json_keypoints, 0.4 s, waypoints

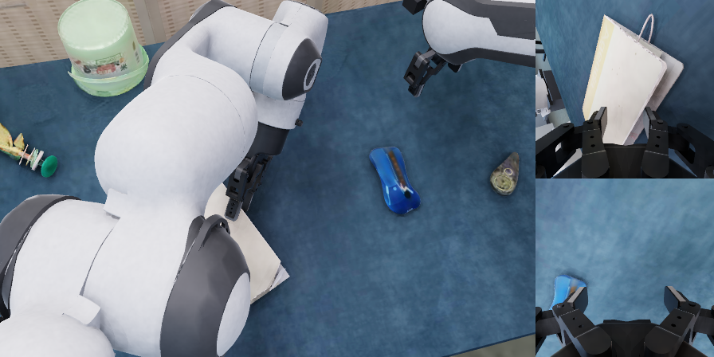R 618 -395 124, 0 1 -100, 39 -92 -1, 85. L 490 -27 47, -56 44 -70, 55 -43 -72, 42. Camera 119 3 859, 45 -10 -89, -21 -98 0
{"right": {"points": [618.7, -395.8, 244.1, 597.7, -346.7, 124.5, 639.0, -443.2, 123.7]}, "left": {"points": [557.2, -79.8, 130.5, 506.6, -39.9, 24.7, 472.8, -13.2, 68.8]}}

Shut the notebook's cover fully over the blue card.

{"left": {"points": [566.1, -103.0, 141.1, 515.3, -63.9, 35.0, 481.4, -36.8, 79.4]}}
